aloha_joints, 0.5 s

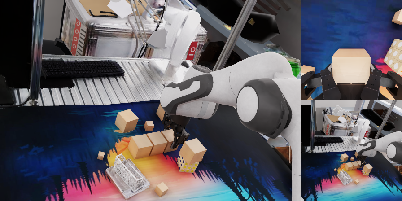R joints -8 44 -5 -97 6 140 23, 659 -143 43, 0 0 -100, -99 -11 0, 57. Camera -23 490 822, 67 -48 -57, -38 -88 29
[-0.134, 0.773, -0.089, -1.684, 0.097, 2.452, 0.402, 0.67]

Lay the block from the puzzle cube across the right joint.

[-0.134, 0.729, -0.090, -1.691, 0.092, 2.411, 0.403, 0.94]
